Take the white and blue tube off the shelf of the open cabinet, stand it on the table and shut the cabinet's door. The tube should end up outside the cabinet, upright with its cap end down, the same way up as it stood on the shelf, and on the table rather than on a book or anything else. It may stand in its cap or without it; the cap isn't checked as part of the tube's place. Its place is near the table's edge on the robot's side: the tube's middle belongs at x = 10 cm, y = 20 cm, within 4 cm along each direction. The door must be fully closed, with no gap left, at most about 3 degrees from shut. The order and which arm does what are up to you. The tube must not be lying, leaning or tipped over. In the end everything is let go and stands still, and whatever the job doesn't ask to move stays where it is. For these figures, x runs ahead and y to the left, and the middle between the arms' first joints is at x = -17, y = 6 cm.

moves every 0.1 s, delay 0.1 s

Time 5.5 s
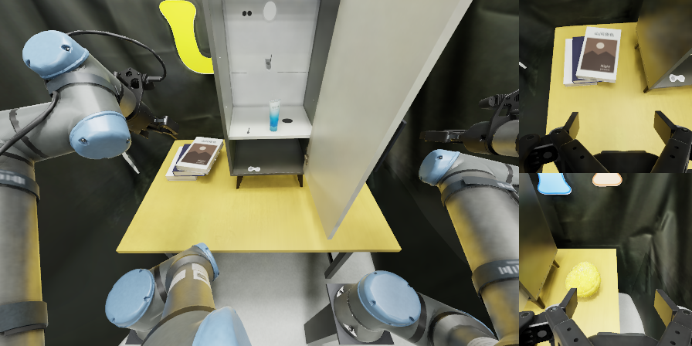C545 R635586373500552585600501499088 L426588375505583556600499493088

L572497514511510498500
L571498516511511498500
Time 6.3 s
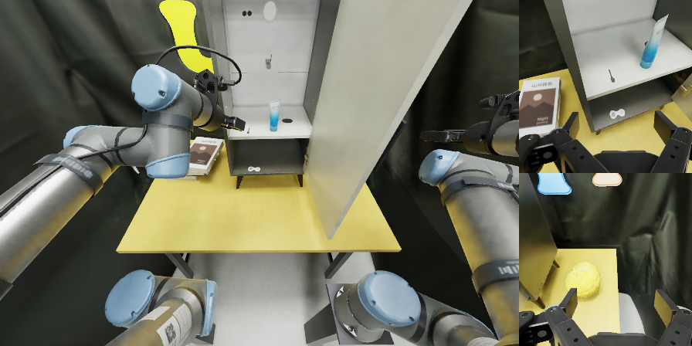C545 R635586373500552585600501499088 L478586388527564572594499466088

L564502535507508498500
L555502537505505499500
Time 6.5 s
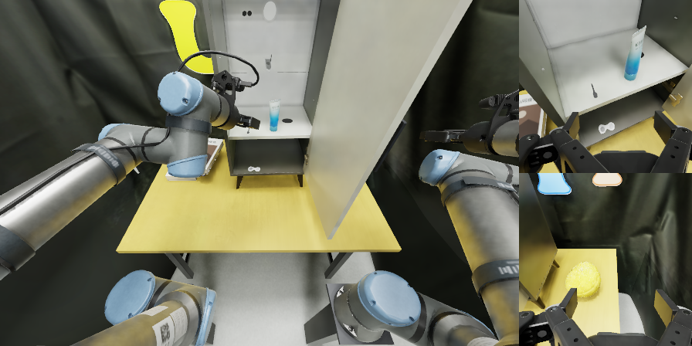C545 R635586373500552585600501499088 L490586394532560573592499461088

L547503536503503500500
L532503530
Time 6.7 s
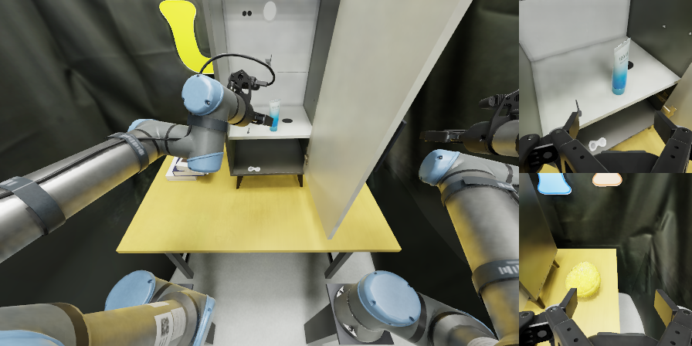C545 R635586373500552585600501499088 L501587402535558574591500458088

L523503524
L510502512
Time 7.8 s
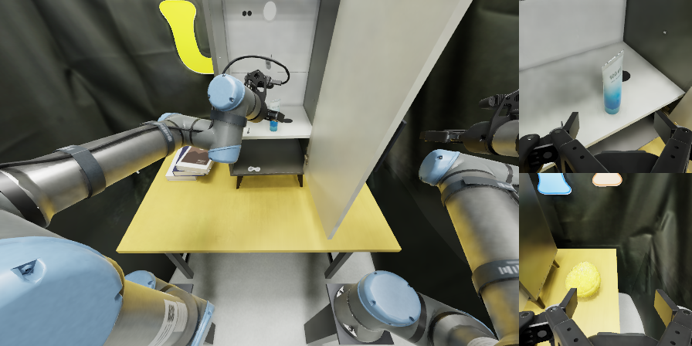C545 R635586373500552585600501499088 L508590411535558574590500457088

L512526529
L513526530500500499500
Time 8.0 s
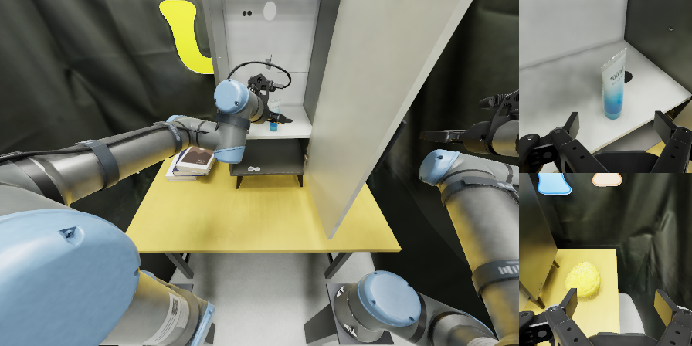C545 R635586373500552585600501499088 L510595415535558574590500457088

L512521526
L511519522
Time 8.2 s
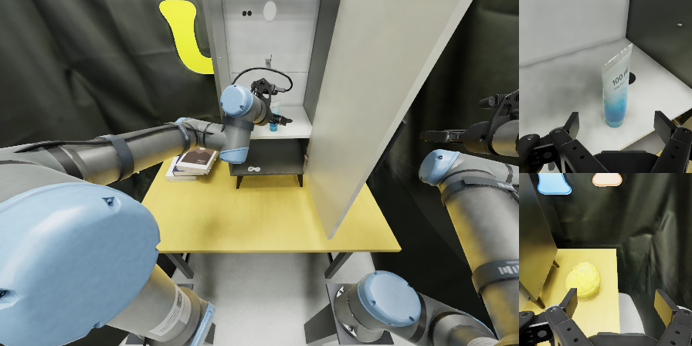C545 R635586373500552585600501499088 L513599421535558574590500457088

L507512515
L505509511
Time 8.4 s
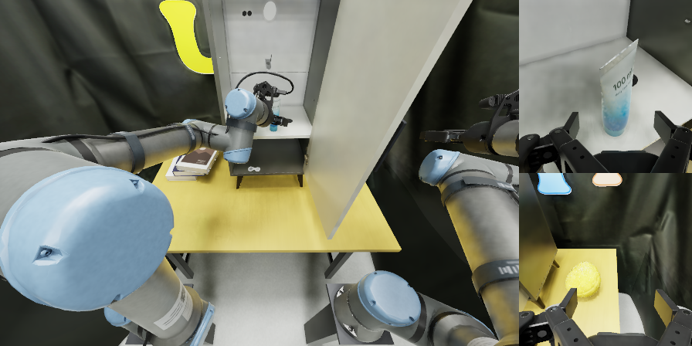C545 R635586373500552585600501499088 L515603425535557574590499457088

L502503505
L501501502
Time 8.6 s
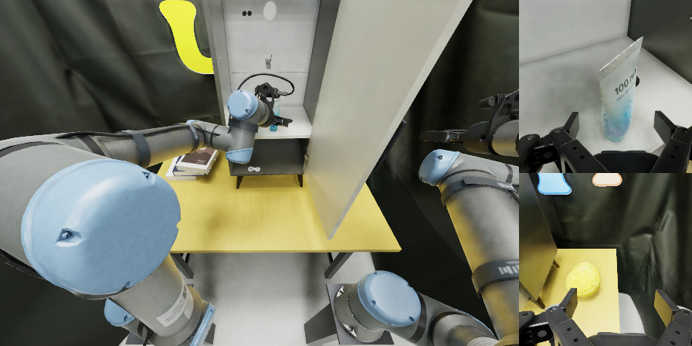C545 R635586373500552585600501499088 L515604426535557574590499457088

hold
hold
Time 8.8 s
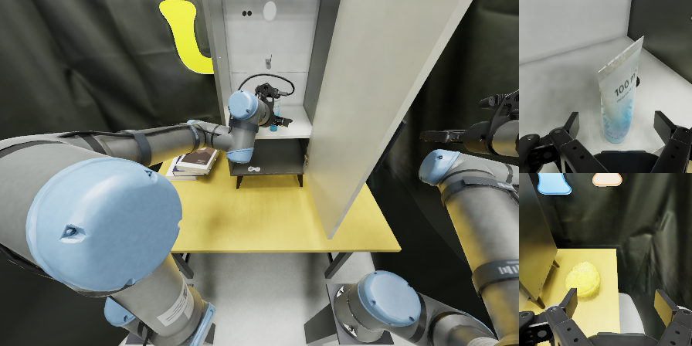C545 R635586373500552585600501499088 L515604426535557574590499457088

hold
L500500501500500500460
L500501501500500500460
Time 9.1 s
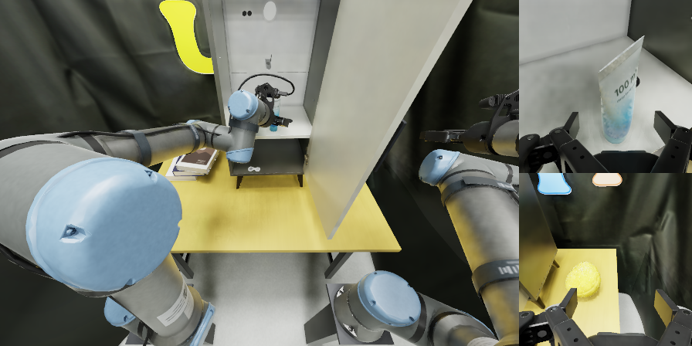C545 R635586373500552585600501499088 L515604426535557574590499457086

L500501501500500500460
L500501501500500500460
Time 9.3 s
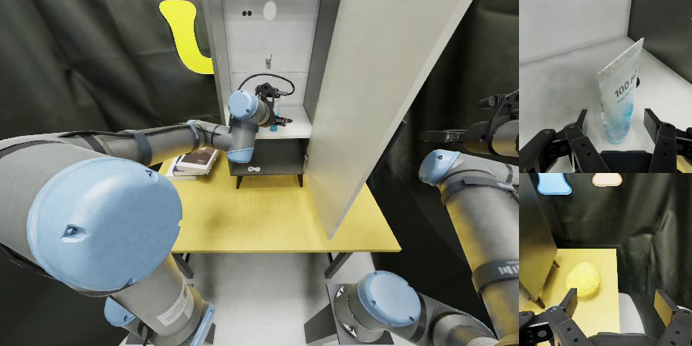C545 R635586373500552585600501499088 L516604426535557574590499457060

L500501501500500500460
L501501501500500500460
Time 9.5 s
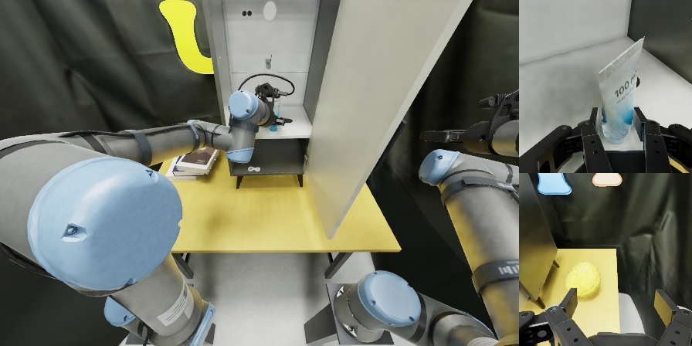C545 R635586373500552585600501499088 L516604426535557574590499457035

L500501501500500500465
L500501500500500500465
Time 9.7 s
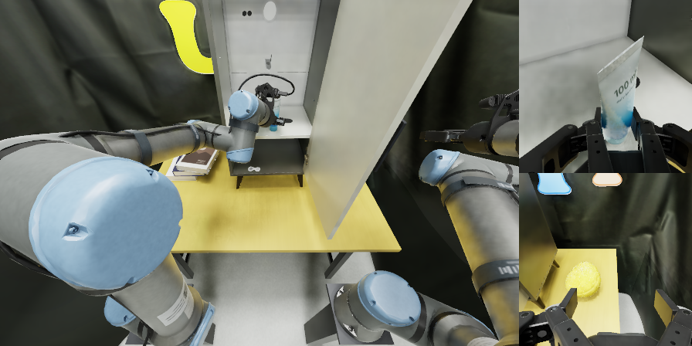C545 R635586373500552585600501499088 L516604427535557574590499457035

L500501500500500500465
hold
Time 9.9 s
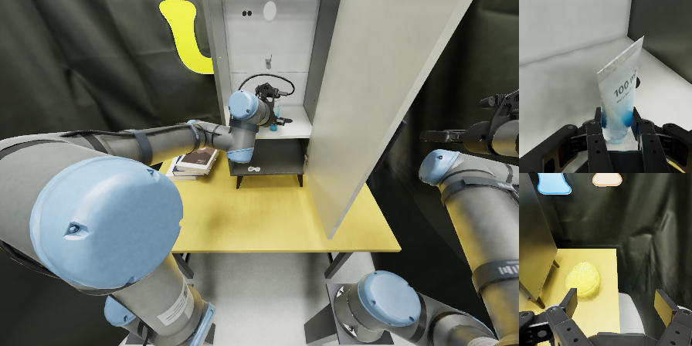C545 R635586373500552585600501499088 L516604427535557574590499457035

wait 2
L499494497
L498488494
L492485483
L488484473
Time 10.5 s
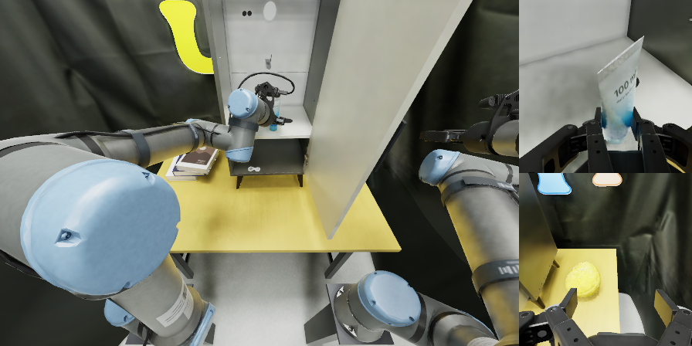C545 R635586373500552585600501499088 L515601425535558574590499457035

L481490459501505500490
L478494452501510500490
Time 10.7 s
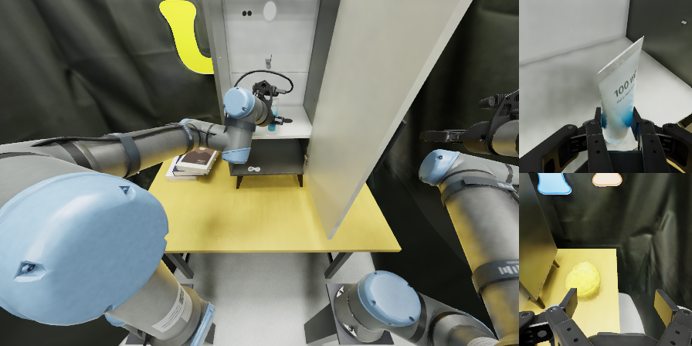C545 R635586373500552585600501499088 L513600420536558574590499457035

L474500445501519500490
L473503441500524500490
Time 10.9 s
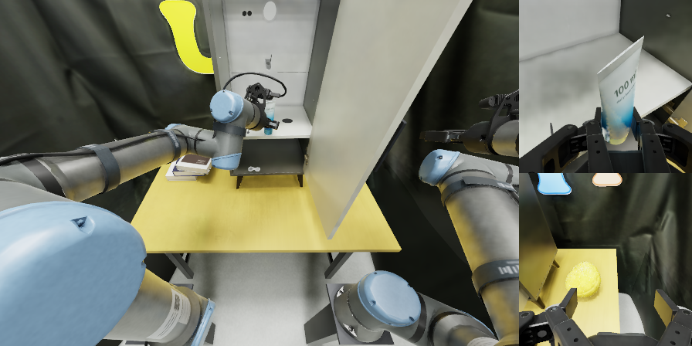C545 R635586373500552585600501499088 L509600411541557571587500450035

L472511442500530500490
L472517445501532500490
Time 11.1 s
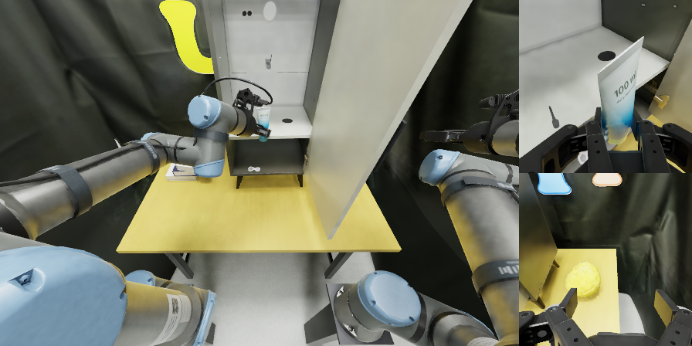C545 R635586373500552585600501499088 L503601400552558563577500437035

L474525454501532500490
L477528459501530500490
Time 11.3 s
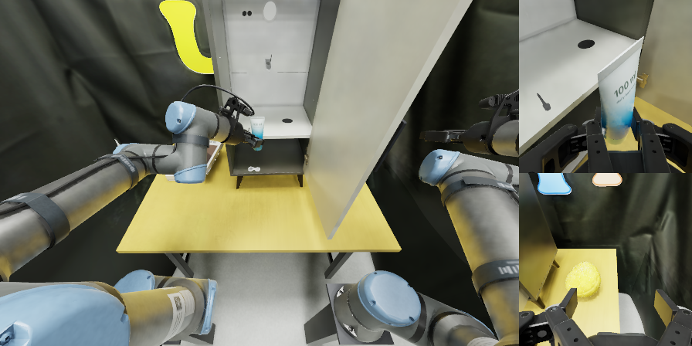C545 R635586373500552585600501499088 L498605391564558551563500422035

L481529469500526500490
L483527473501523500490
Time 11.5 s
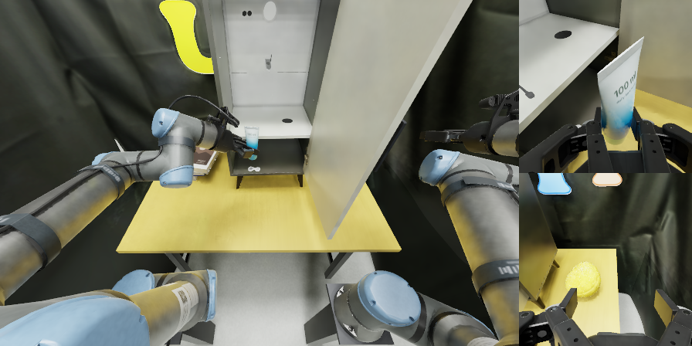C545 R635586373500552585600501499088 L494610384572558538547499412035

L484526476501522500490
L484526475501522500490
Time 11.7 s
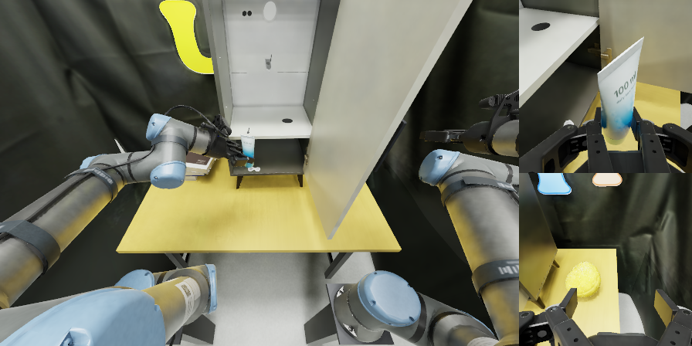C545 R635586373500552585600501499088 L491615379577558528534499406035

L482529474501524500490
L480532472501525500490
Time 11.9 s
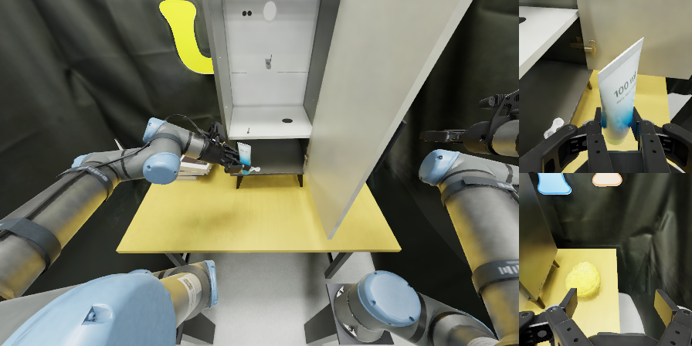C545 R635586373500552585600501499088 L488620374580557517521500402035

L476539467501526500490
L474543462500527500490
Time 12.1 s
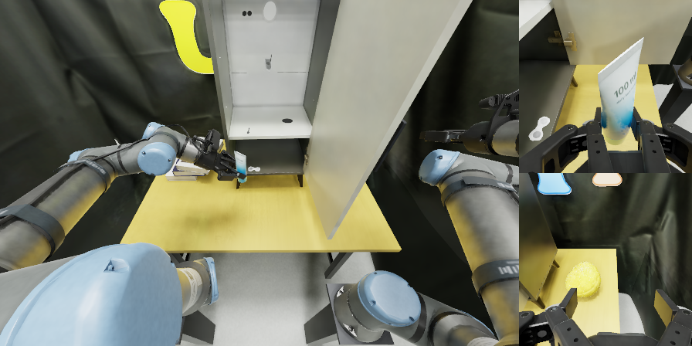C545 R635586373500552585600501499088 L484628368582557500500500400035

L473547461500522500490
L474547463500516500490
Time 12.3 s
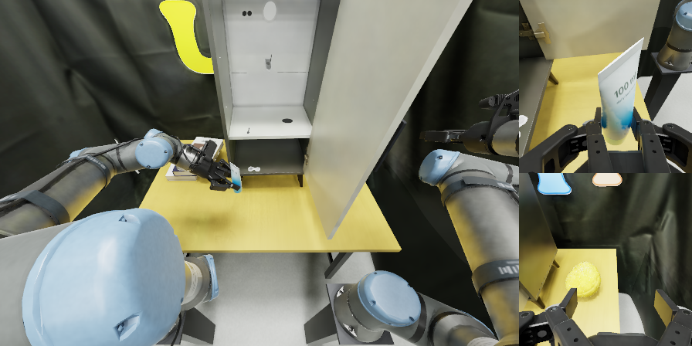C545 R635586373500552585600501499088 L479637360581557487484500401035

L476552466501507500490
L477555468
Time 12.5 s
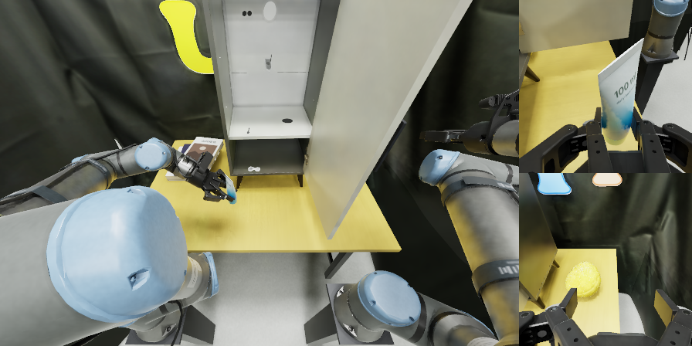C545 R635586373500552585600501499088 L474645354580557482478500402035

L480561473
L483563478
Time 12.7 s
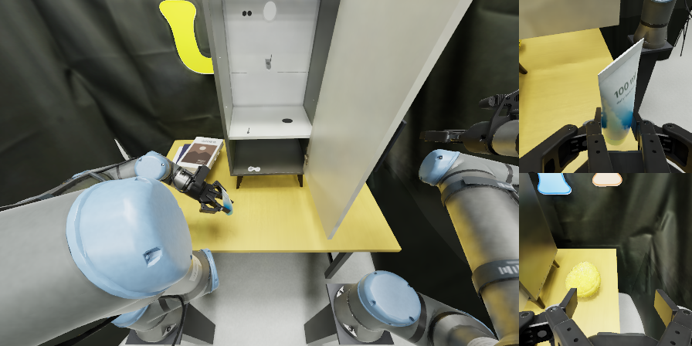C545 R635586373500552585600501499088 L470656349580557482478500402035

L489559486
L493552491
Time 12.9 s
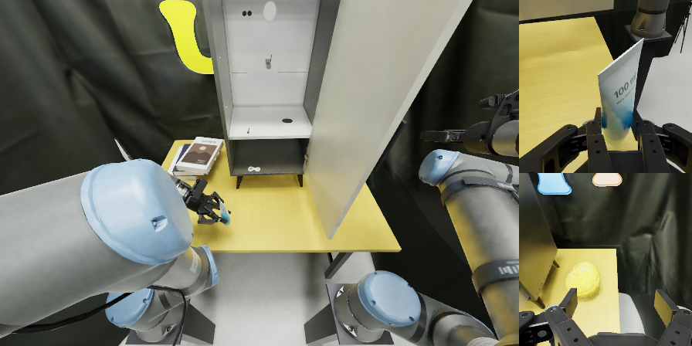C545 R635586373500552585600501499088 L468668345580557482478500402035

L497537496
L499526498
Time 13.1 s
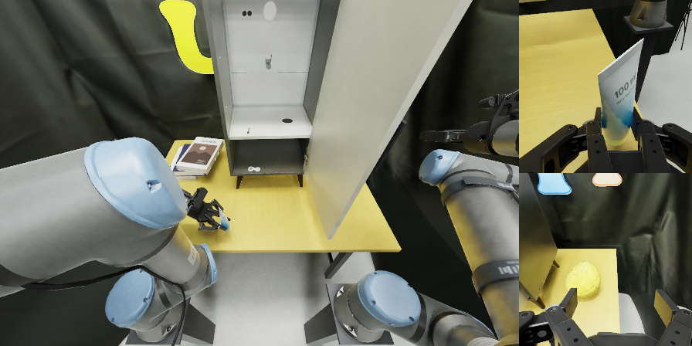C545 R635586373500552585600501499088 L467674345580557482478500402035

L499511500
L500505500
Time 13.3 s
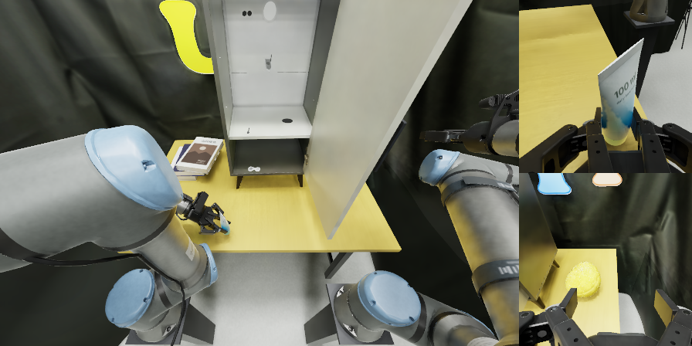C545 R635586373500552585600501499088 L467678344580557482478500402035

hold
hold
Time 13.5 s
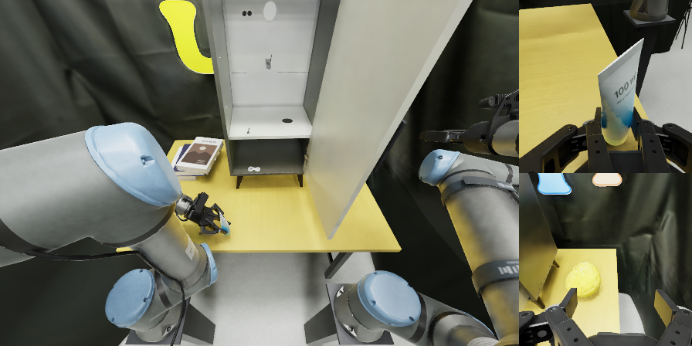C545 R635586373500552585600501499088 L467678344580557482478500402035

L500504500
L500508500
L500512500
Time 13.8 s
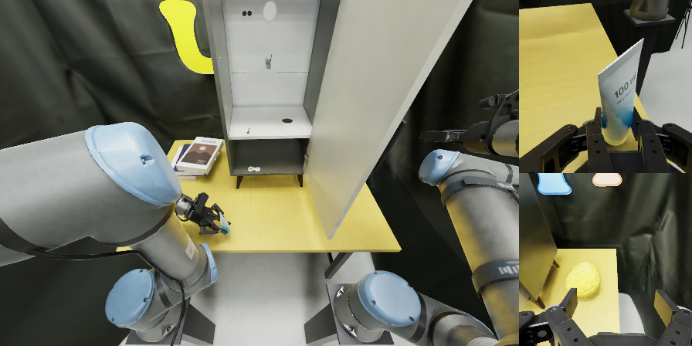C545 R635586373500552585600501499088 L467679344580557482478501402035

L500512500
L500510500
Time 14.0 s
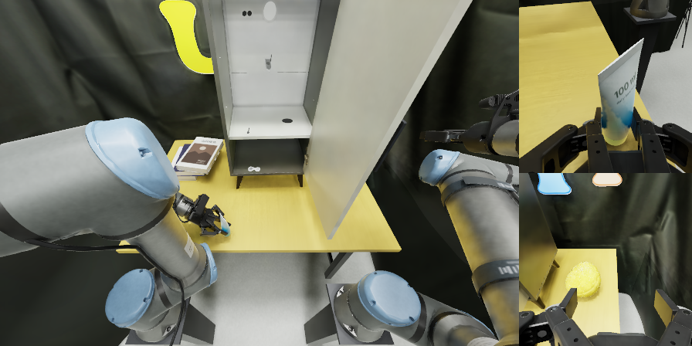C545 R635586373500552585600501499088 L467681344580557482478500402035

L500508500
L500505500
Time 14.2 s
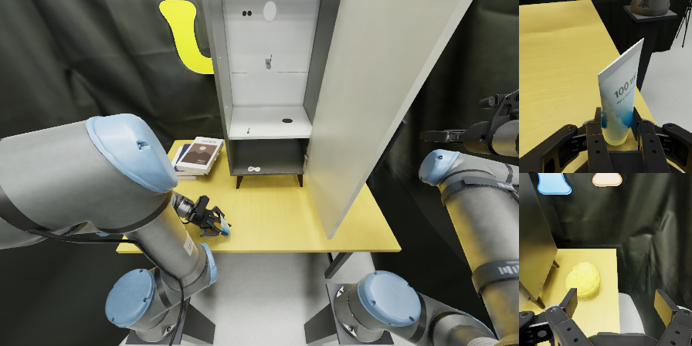C545 R635586373500552585600501499088 L467683344580557482478500402035

L500503500
hold
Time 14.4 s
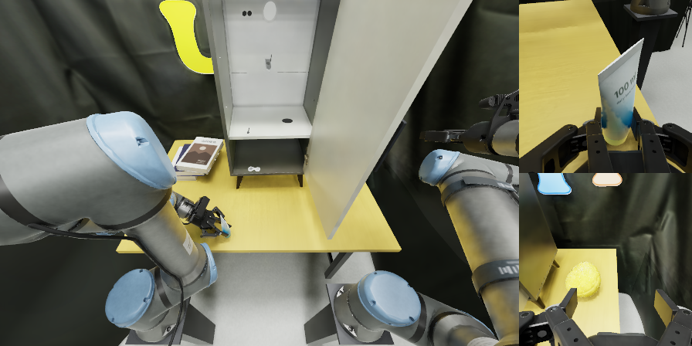C545 R635586373500552585600501499088 L467684344580557482478500402035

hold
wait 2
R491504498500498500500 L500501500500500500540
